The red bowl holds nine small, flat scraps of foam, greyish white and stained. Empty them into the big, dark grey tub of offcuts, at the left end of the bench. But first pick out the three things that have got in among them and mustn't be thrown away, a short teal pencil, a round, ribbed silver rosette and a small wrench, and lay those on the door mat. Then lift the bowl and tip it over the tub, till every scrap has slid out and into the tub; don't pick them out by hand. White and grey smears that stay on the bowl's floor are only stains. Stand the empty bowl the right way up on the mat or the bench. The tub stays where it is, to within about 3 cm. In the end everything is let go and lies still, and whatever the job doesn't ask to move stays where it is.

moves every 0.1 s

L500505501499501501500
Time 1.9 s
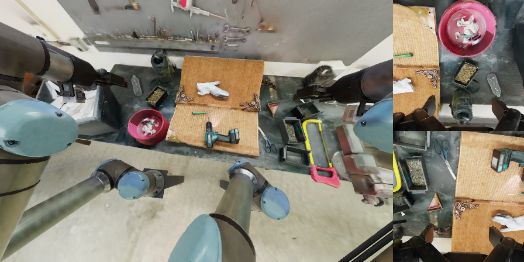C568 R596590318504589546400499510088 L414584337505586550400500510087

L500518502497505504500
L499539504493510507500
L498558505489515510500
L495573503485519512500
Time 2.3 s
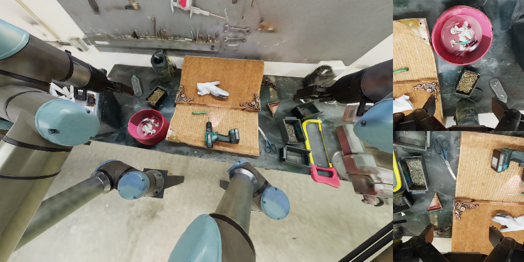C568 R596590318504589546400499510088 L414599338503591541403492523087

L493583498483523512500
L490589491481525511500
L488588484481526508500
L487584479482525506500
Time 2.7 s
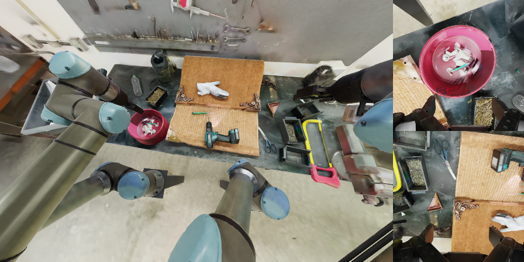C568 R596590318504589546400499510088 L410629335500598519416490554087

L488575476483523504500
L490564475485519502500
L492548478488515501500
L494530485493509500500
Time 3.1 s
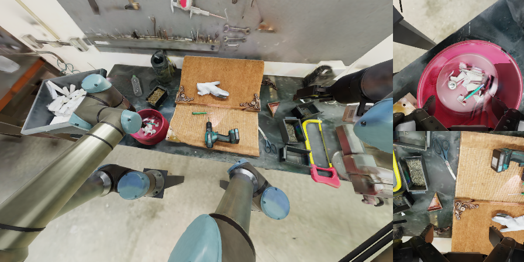C568 R596590318504589546400499510088 L406651327500600502431498572087

L497513493497505500500
L499504498
hold
hold
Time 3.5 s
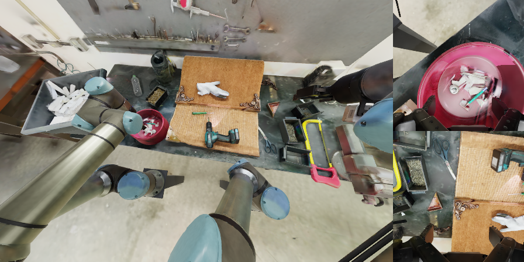C568 R596590318504589546400499510088 L406653326500600500433500574087

hold
L507514501499502499500
L519539500498506497500
L524550498497507497500
L516534498498505498500
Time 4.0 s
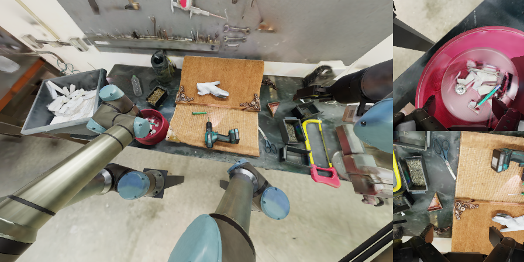C568 R596590318504589546400499510088 L412665325502600498438503578087

L505510499
hold
hold
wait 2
L501503500500504500460
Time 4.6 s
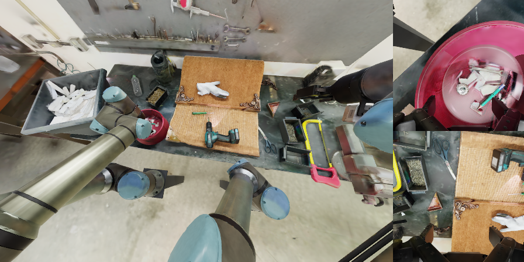C568 R596590318504589546400499510088 L412666325503600497438504579087

L501507500500508500460
L501511500501512500460
L501513500501512500470
L501514500501513500485
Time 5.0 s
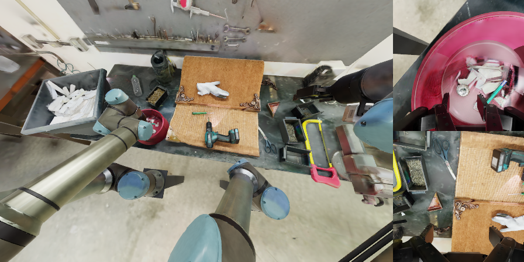C568 R596590318504589546400499510088 L413670325503600498449503586044

L501514500500513500495
L500513500500511500500
L500512500500507500500
L500512500500503500500
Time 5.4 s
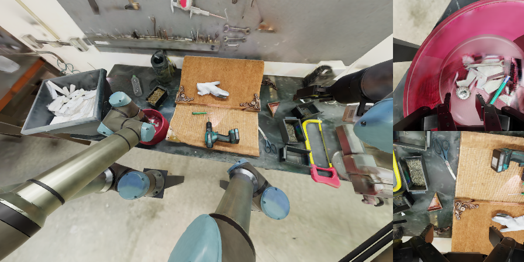C568 R596590318504589546400499510088 L413674325503600498460503592042

L500513500
L500514500
L500514500
L500513500
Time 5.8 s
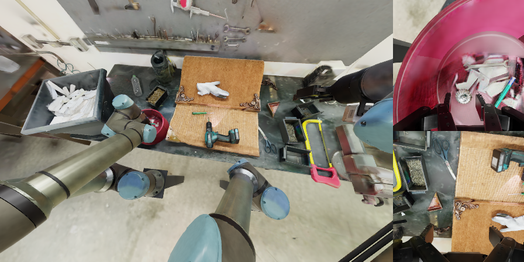C568 R596590318504589546400499510088 L413679325502600498461503592042

L500512500
L500510499
L500508499
L500505500500500500460
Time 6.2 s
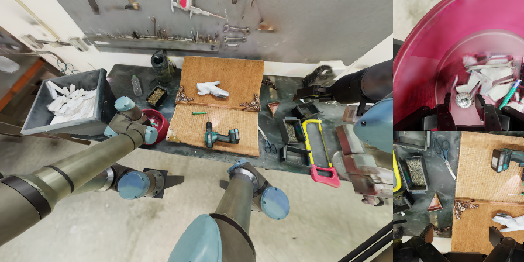C568 R596590318504589546400499510088 L413682325502600498461503592042

L500503500500500500460
L500501500500500500460
L500500500500500500471
L500487499500500500471
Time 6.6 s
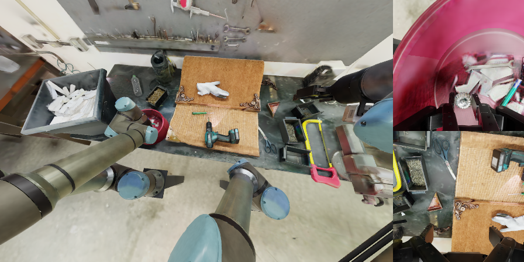C568 R596590318504589546400499510088 L413682325502600498461503592030

L500474499500500500471
L510456508500496500490
L520449516500492501490
L534450526500484501490
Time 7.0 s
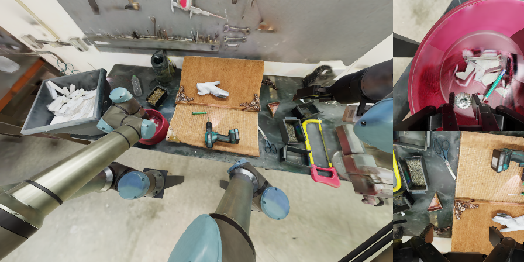C568 R596590318504589546400499510088 L417668328502600498455503589030

L539458530501480501490
L544463534501477501490
L544464534501478501490
L538469529501482501490
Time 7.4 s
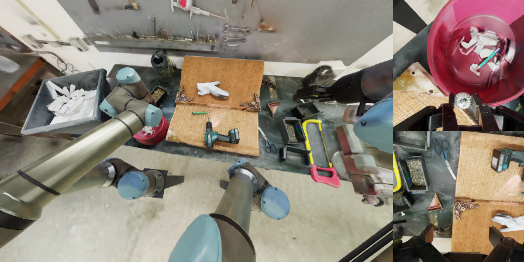C568 R596590318504589546400499510088 L432654340501600499433501574030

L530476523500485501490
L516487512500492501490
L507494506500496500490
hold
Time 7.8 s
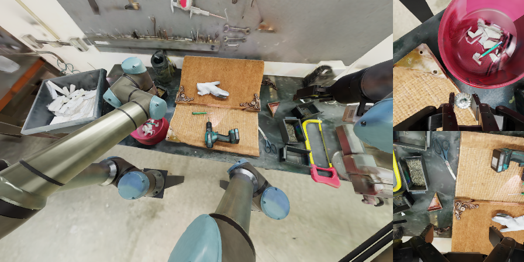C568 R596590318504589546400499510088 L438649344501600499426501567030

hold
hold
hold
L506505506
L521518520500496500490
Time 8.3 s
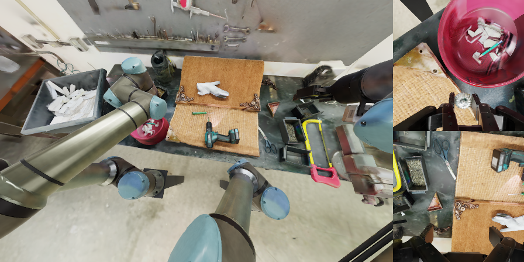C568 R596590318504589546400499510088 L439650346501600500425501566030

L542537538500492501490
L558554549500488501490
L563564548500487501490
L556562538500488500490
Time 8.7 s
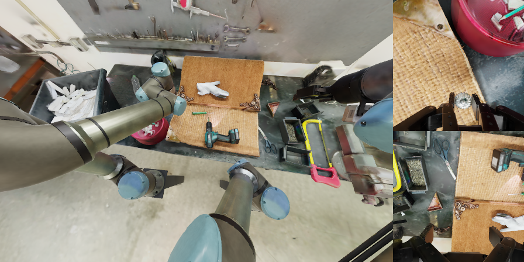C568 R596590318504589546400499510088 L458669361500600500417500556030

L539545523500492500490
L518522510500496500490
L505506503
hold
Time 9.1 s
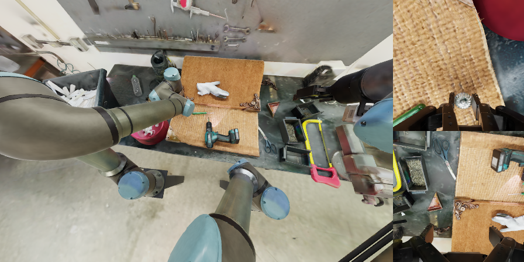C568 R596590318504589546400499510088 L465677365500600500414500551030

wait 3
L500505500
L501509500
L500513500
L500514500
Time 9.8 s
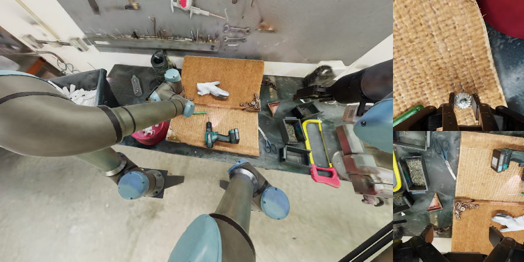C568 R596590318504589546400499510088 L465680366500600500414500551030

L500512500
L500510499
L500505499500501501514
L500503499500501501509
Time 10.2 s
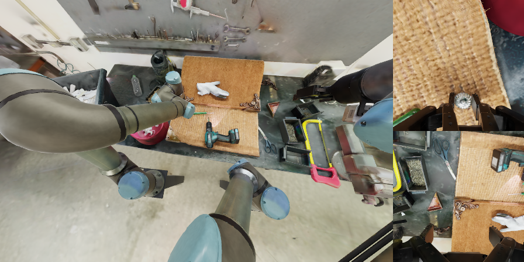C568 R596590318504589546400499510088 L465683366500600500414500551032

L499489498500501501509
L498477498
L484463490500493500484
L471460482500486500486
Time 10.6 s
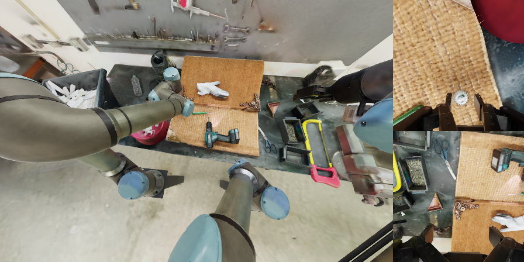C568 R596590318504589546400499510088 L462675364499600500412499548032

L458459474500480500486
L456462472500479500500
L454464472500479500500
L455464472500479500500
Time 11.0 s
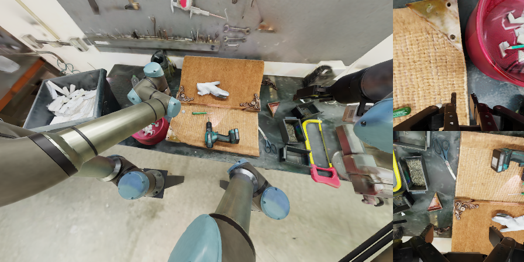C568 R596590318504589546400499510088 L447661354499600500403499524024

L463470476500483500500
L470476480500486500500
L484488490500492500500
L493495496500496500500
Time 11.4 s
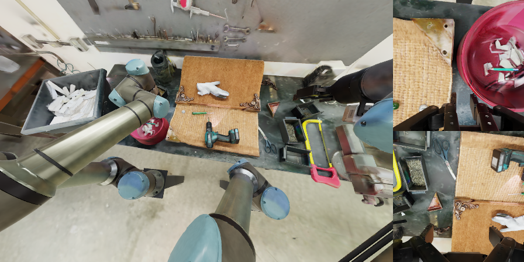C568 R596590318504589546400499510088 L437653348499600500400499508024

hold
hold
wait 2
L487506495500495500500
L455521482500483500500
